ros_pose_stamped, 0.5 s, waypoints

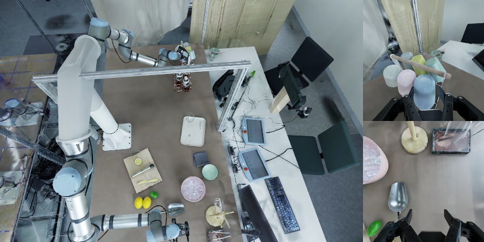R 485 -841 157, 2 -1 -100, 0 -100 1, 87. L 736 845 140, 47 60 -65, 73 -68 -10, 70. Camera 528 -792 1770, 5 45 -89, 99 -10 0
right_pose: {position: {x: 0.4847, y: -0.8408, z: 0.1566}, orientation: {x: 1.000, y: 0.000, z: 0.012, w: 0.007}}
right_gripper: {position: 0.0872}
left_pose: {position: {x: 0.7360, y: 0.8448, z: 0.1400}, orientation: {x: -0.843, y: -0.341, z: -0.361, w: 0.208}}
left_gripper: {position: 0.0698}

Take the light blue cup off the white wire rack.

left_pose: {position: {x: 0.7378, y: 0.8468, z: 0.1408}, orientation: {x: -0.842, y: -0.342, z: -0.362, w: 0.207}}
left_gripper: {position: 0.0397}
